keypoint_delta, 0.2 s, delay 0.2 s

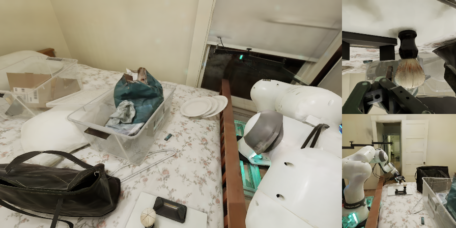R -30 598 84, -24 51 83, -96 -3 -26, 76. Camera 692, 5 64 77, 100 -7 0

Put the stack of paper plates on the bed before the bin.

R528421535517494499518523498
